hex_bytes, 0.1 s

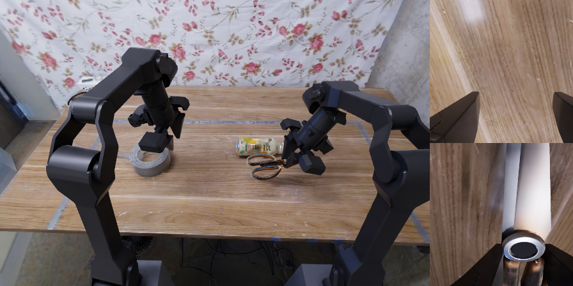R 204 546 440, -39 92 -7, 13 -2 -99, 19. L -118 482 461, 15 99 1, 30 -5 95, 42. Camera 656, -1 73 69, 100 1 0

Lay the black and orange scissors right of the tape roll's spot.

8DF8178957DA7F37A0FFF8F37D481583A8318FA820
